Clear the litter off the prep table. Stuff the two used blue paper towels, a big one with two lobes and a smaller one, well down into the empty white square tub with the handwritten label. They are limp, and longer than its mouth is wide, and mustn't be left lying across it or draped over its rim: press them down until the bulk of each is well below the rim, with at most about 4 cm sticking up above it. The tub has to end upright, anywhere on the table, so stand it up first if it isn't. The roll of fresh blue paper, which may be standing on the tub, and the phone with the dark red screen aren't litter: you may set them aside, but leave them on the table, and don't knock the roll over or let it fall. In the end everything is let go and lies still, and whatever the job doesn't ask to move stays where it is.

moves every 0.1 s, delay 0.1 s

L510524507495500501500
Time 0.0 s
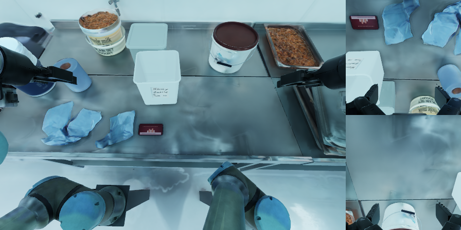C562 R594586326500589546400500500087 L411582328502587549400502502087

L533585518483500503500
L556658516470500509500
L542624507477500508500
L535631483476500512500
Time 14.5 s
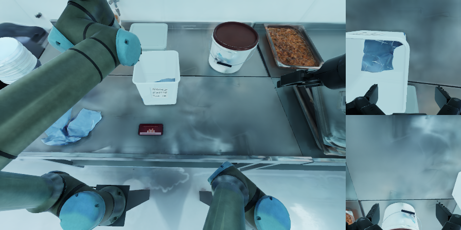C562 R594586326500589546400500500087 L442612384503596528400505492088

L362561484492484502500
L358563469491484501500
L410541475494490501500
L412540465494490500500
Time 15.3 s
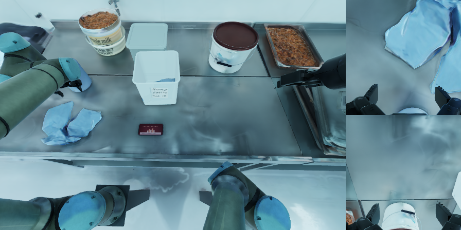C562 R594586326500589546400500500087 L364647363495599510408499461088

L409550416493486496500
L429543421494488496500
L446535431495490496500
L463526446497492497500
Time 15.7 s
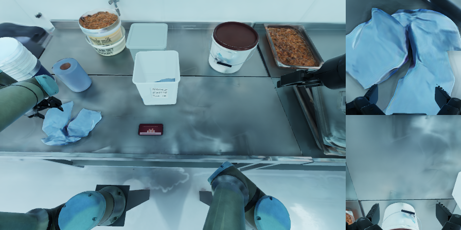C562 R594586326500589546400500500087 L336663337498600502415499447088

L479516466498495498500
L492507485
L498503496
hold
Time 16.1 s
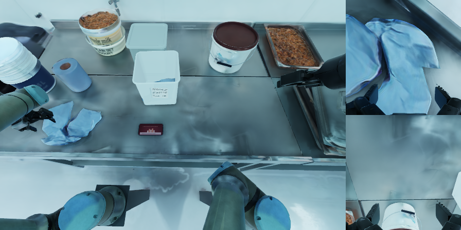C562 R594586326500589546400500500087 L328668326500600500418500442088

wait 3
L500514501
L500537502
L500547501
L501530500
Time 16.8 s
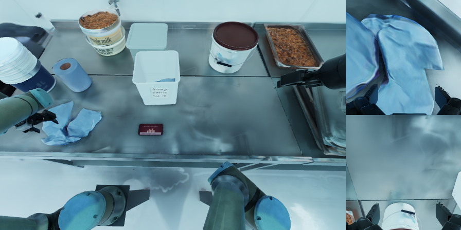C562 R594586326500589546400500500087 L328676326500600500418500442088

L501509500
hold
hold
hold
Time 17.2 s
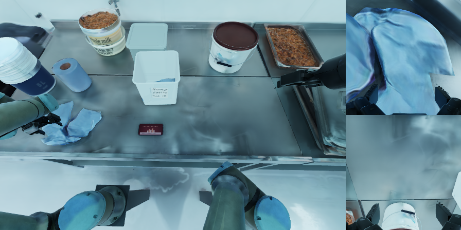C562 R594586326500589546400500500087 L328681326500600499418500442088

hold
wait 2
L500499500501500500460
L500500500501500500460
L500500500500500500460
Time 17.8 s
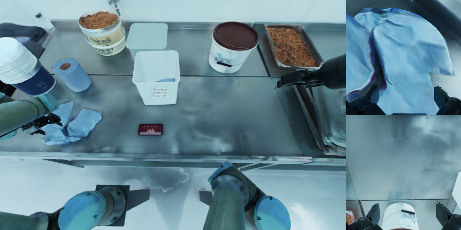C562 R594586326500589546400500500087 L329681326500600500418500442077

L499500500500500500460
L499500500500500500460
L500500501500500500460
L500501500500500500473
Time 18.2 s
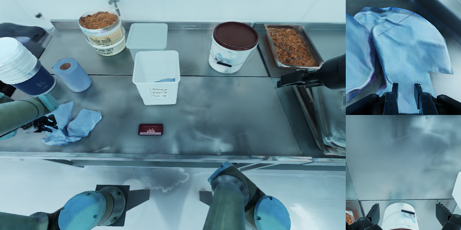C562 R594586326500589546400500500087 L328681326500600500418500442020

L500501499500500500488
L500501500500500500490
L500500499500500500490
L500500500500500500490
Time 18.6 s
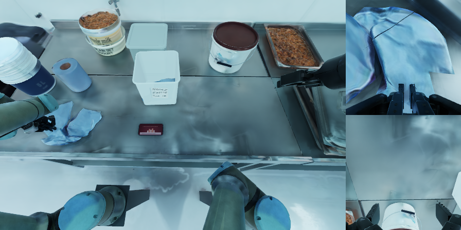C562 R594586326500589546400500500087 L328681326500600500418500442010

hold
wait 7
L501497503
L504487513500501500490
L510472528500502500490
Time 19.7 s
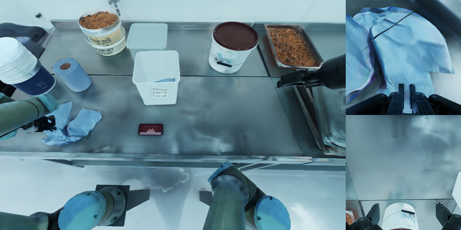C562 R594586326500589546400500500087 L329680326500600500418500442010

L517455542500504501490
L525440552500505501491
L534426557501505501491
L544413557501505500491
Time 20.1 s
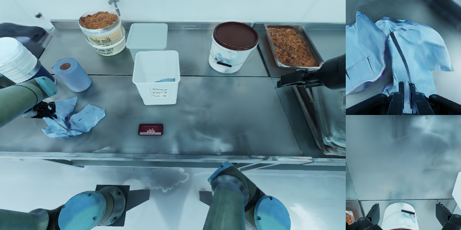C562 R594586326500589546400500500087 L335664342500600500416500446010

L555403553501506500491
L564394545501507500491
L571389533502507500491
L575387519501507500491
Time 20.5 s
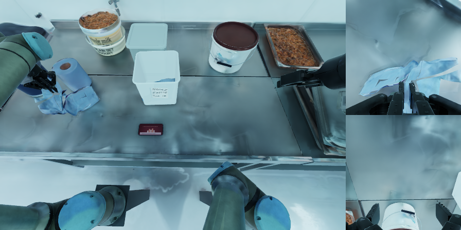C562 R594586326500589546400500500087 L356628360500600501412500453010

L576389505501507500491
L573394491501507500491
L566403479502506500491
L558414471501506500491
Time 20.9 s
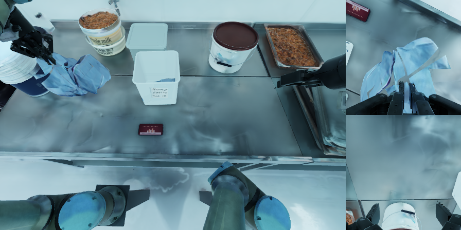C562 R594586326500589546400500500087 L383588361500600502408501461010

L549426468501505500491
L538441468500504500491
L527457473501503500491
L515474482
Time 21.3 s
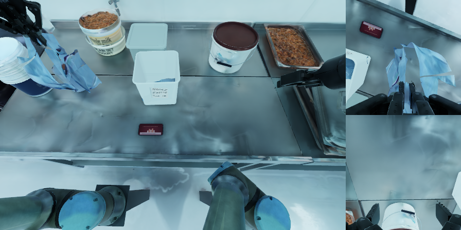C562 R594586326500589546400500500087 L400563350500600503406501467010

L506489492
L501497498
hold
hold
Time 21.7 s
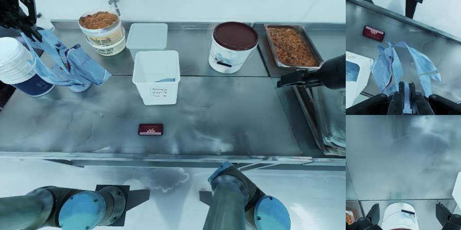C562 R594586326500589546400500500087 L402558347500600504405502468009

hold
hold
hold
hold
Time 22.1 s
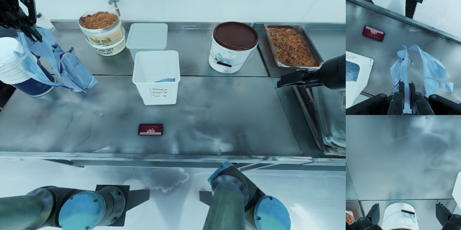C562 R594586326500589546400500500087 L402558347500600504405502468009

hold
hold
L506498507500501500491
L522494526500505500491
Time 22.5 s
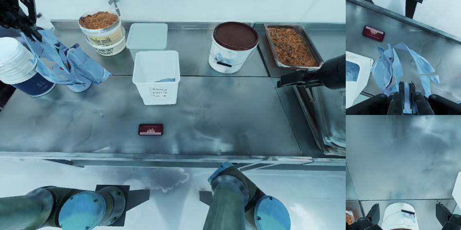C562 R594586326500589546400500500087 L403558347500600504405502468009

L546490551501509500491
L570490569501512501491
L589493575501514501491
L600499572501515500491
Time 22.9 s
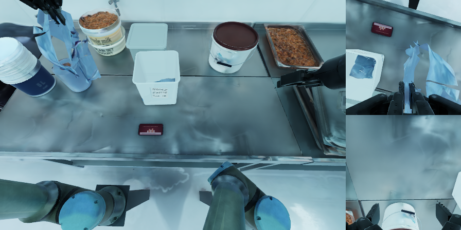C562 R594586326500589546400500500087 L421554365500600505402501479009

L600504561501514500491
L587508544501511500491
L559508526501507500492
L527505511500503500492
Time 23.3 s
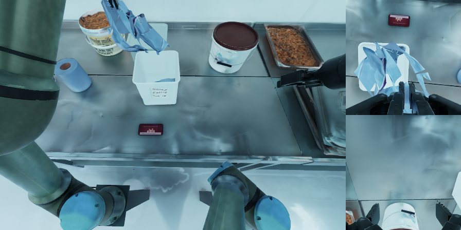C562 R594586326500589546400500500087 L454555385501600507400502495009

L506502503
hold
hold
hold
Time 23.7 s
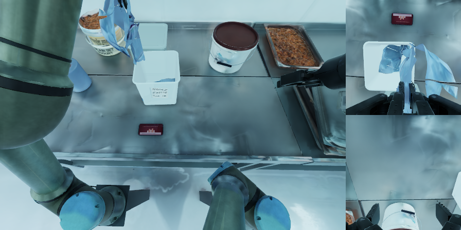C562 R594586326500589546400500500087 L459556387501600507400502497009

hold
hold
hold
hold
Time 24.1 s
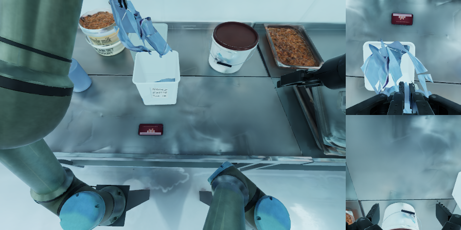C562 R594586326500589546400500500087 L459556387501600507400501497009

hold
hold
hold
hold
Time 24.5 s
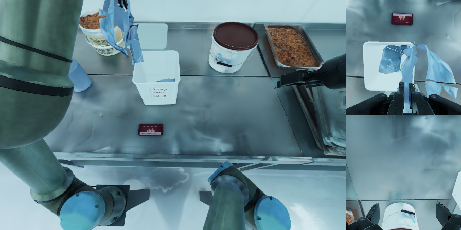C562 R594586326500589546400500500087 L459556387501600506400501497009

hold
hold
hold
hold
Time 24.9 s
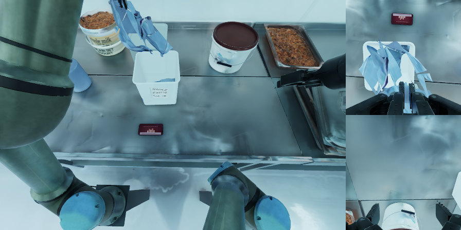C562 R594586326500589546400500500087 L458556387501600506400501497009

hold
hold
hold
hold
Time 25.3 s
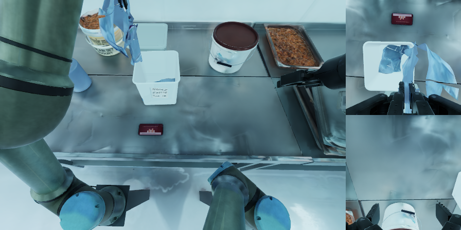C562 R594586326500589546400500500087 L458556387501600506400501497009

hold
hold
hold
hold
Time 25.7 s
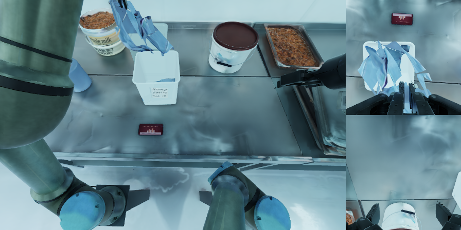C562 R594586326500589546400500500087 L458556387501600506400501497009

hold
hold
hold
hold
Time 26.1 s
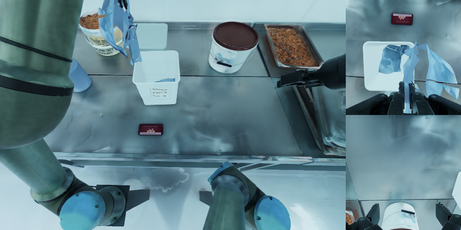C562 R594586326500589546400500500087 L458556387501600506400501497009

hold
hold
hold
hold
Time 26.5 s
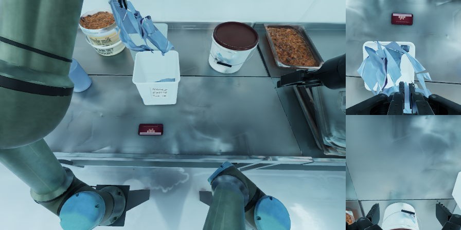C562 R594586326500589546400500500087 L458556387501600506400501497009

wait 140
L502505502
L503511503
L504513503499500500492
L504511502
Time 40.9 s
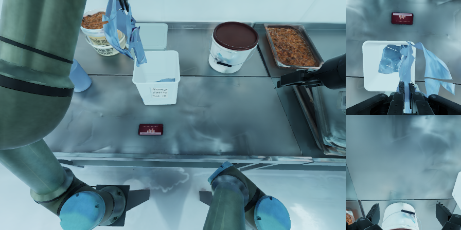C562 R594586326500589546400500500087 L459559388501600506400501497009

L505512503498500500492
L504513504
L504511503498500500492
L504513504
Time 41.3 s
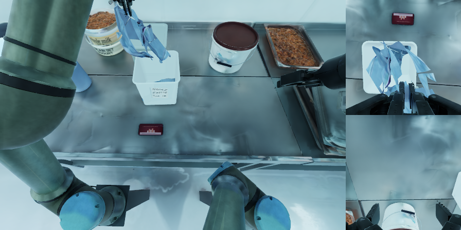C562 R594586326500589546400500500087 L460563389501600504400501497009

L504513504498500501492
L504514504
L504514503
L504513503499501500492
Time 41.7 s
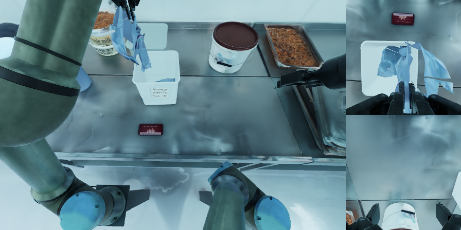C562 R594586326500589546400500500087 L462568390500600502400500497009

L504511502
L504512502499500500492
L504515502
L503512501
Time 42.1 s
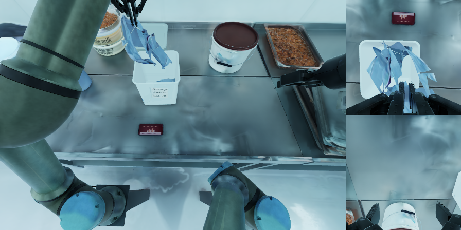C562 R594586326500589546400500500087 L463573391500600501400500497009

L504513500
L504514500499500500492
L503512500
L503512500
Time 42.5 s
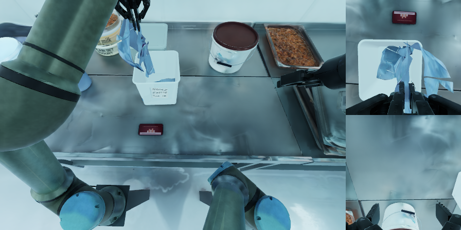C562 R594586326500589546400500500087 L464578392500600500400500497009

L503515501
L504514500
L503511500
L504511499
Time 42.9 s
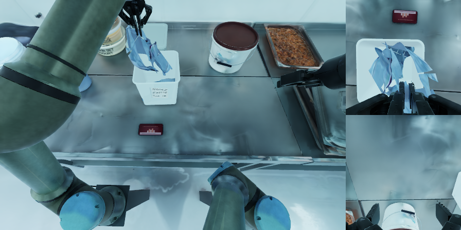C562 R594586326500589546400500500087 L465584392500600499400500497009

L505512499
L506514499
L506513499
L506513500
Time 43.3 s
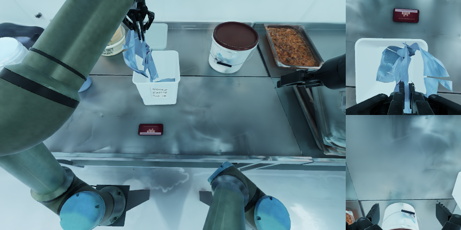C562 R594586326500589546400500500087 L466589392500600499400500497009

L507513500
L508513500
L508513499
L508513499
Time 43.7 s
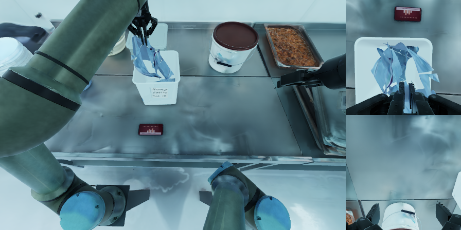C562 R594586326500589546400500500087 L469594392500600499400500497009

L507512499
L507511500
L507512500
L508513499
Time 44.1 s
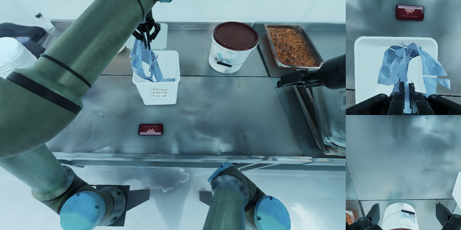C562 R594586326500589546400500500087 L471599392500600500400500497009

L508514499
L508514499
L507512500
L507513499
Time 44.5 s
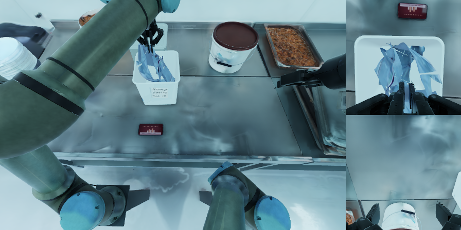C562 R594586326500589546400500500087 L474604392500600500400500497009

L506513499
L506515499
L505513500
L505512500
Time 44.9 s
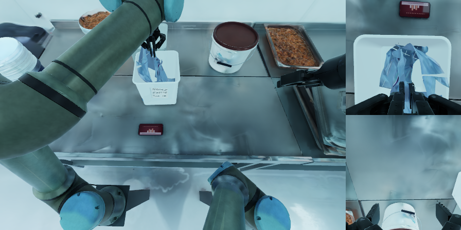C562 R594586326500589546400500500087 L476609392500600500400500497009

L505511500
L505511499
L504507499
L503507499
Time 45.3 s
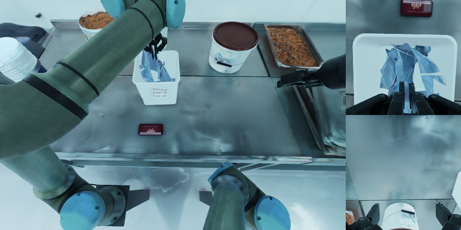C562 R594586326500589546400500500087 L477613392500600500400500497009

L503506500
L503508500
L503507500
L503507499
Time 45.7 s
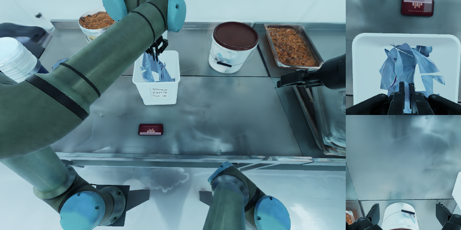C562 R594586326500589546400500500087 L478615392500600500400500497009

L503506499
L503506500
L502505500
L502505500
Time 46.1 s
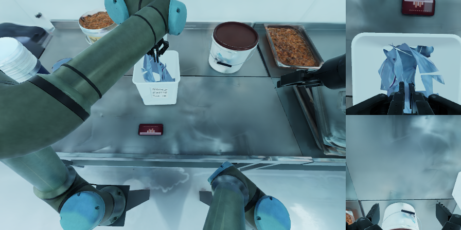C562 R594586326500589546400500500087 L478617392500600500400500497009

L502504499
L502503500
L502504499
L502504500
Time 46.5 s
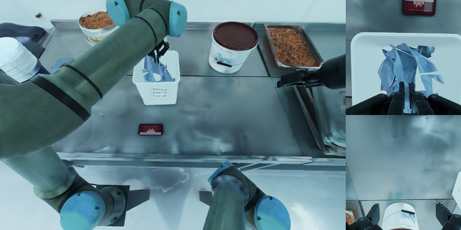C562 R594586326500589546400500500087 L479618392500600500400500497009

L502504499
L502503500
L502503499
L502503500
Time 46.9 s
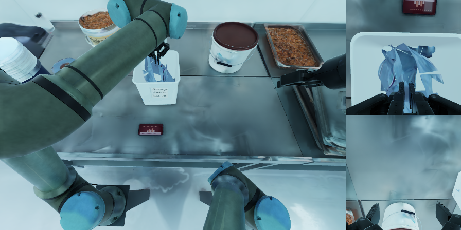C562 R594586326500589546400500500087 L479620392500600500400500497009

L501503500
L501503500
L502503500
L502504499
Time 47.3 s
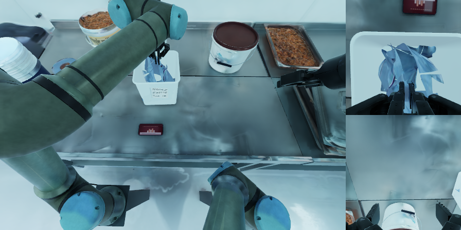C562 R594586326500589546400500500087 L479620392500600500400500497009

L502502500
L501501499
hold
hold
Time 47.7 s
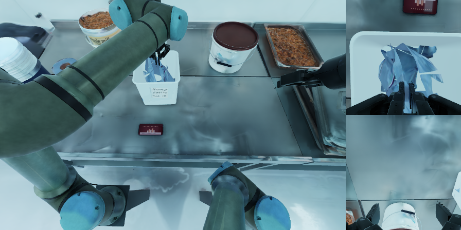C562 R594586326500589546400500500087 L480621392500600500400500497009

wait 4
L500506500
L499512501
L499516501
L499516501
L499514501
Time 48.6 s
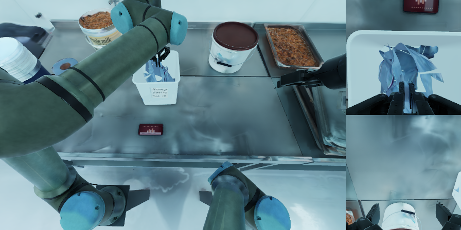C562 R594586326500589546400500500087 L480625392500600500400500497009

L499514501
L499515501
L498517501
L498516501
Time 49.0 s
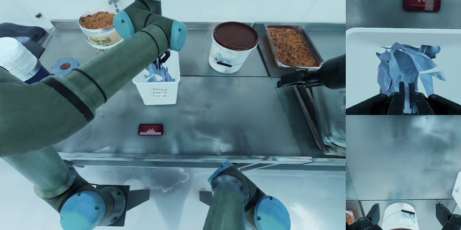C562 R594586326500589546400500500087 L480630392500600500400500497009

L498514501
L499513501
L499512501
L499511501
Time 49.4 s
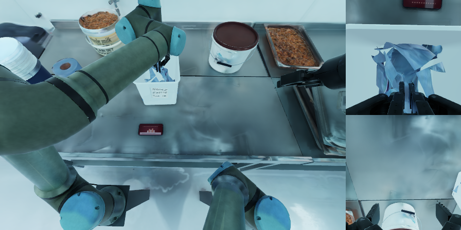C562 R594586326500589546400500500087 L479634392500600500400500497009

L499508501
L499508501
L499508500
L499509500
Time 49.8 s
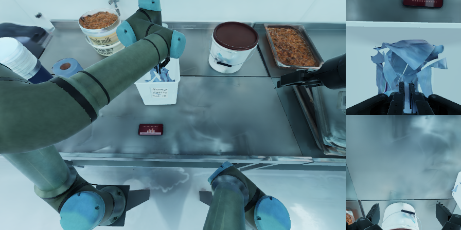C562 R594586326500589546400500500087 L479637392500600500400500497009

L499508500
L499507501
L499506501
L499506501
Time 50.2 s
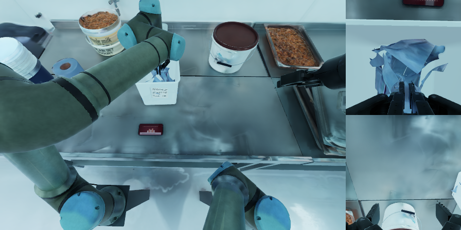C562 R594586326500589546400500500087 L479639392500600500400500497009

L499506500
L499506500
L499505500
L499505501
